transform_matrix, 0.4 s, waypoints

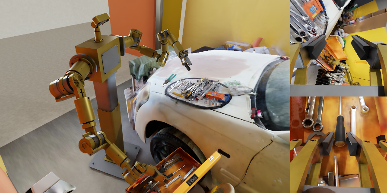R 599 -392 -345, 32 46 -83, 82 -57 0, 30. L 594 167 238, 62 -65 -44, 6 -52 85, 58. Camera 695 -1069 787, -28 78 -56, 94 34 0
right matrix: 0.475 0.821 0.316 0.599 0.680 -0.570 0.460 -0.392 0.558 -0.004 -0.830 -0.345; gripper: 0.030
left matrix: 0.779 0.063 0.624 0.594 0.560 -0.519 -0.646 0.167 0.284 0.852 -0.439 0.238; gripper: 0.058

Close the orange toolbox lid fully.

right matrix: 0.476 0.821 0.315 0.595 0.674 -0.570 0.470 -0.400 0.566 -0.012 -0.825 -0.316
left matrix: 0.775 0.067 0.629 0.595 0.564 -0.524 -0.638 0.166 0.287 0.849 -0.444 0.235; gripper: 0.059
